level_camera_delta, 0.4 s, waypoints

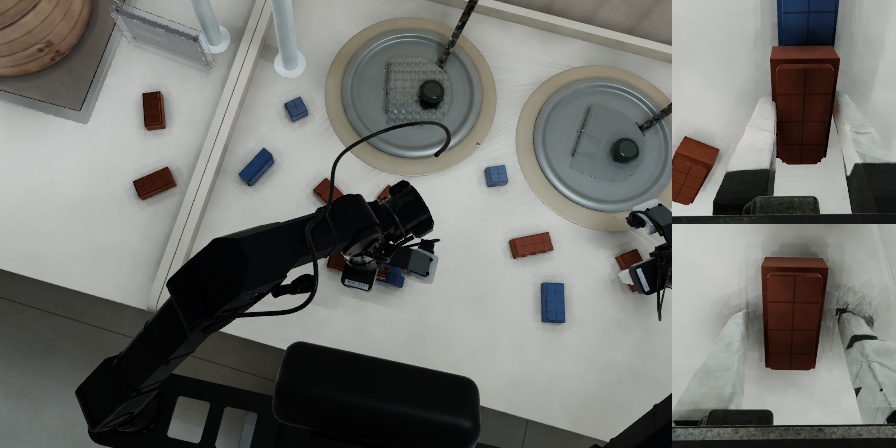R 496 947 140, -6 99 13, 93 1 36, 49. L 53 924 146, 14 99 -3, -27 1 -96, 32. Camera 967, 0 97 22, 100 0 0

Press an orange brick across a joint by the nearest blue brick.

R497505501500500500499 L500502499500499501488
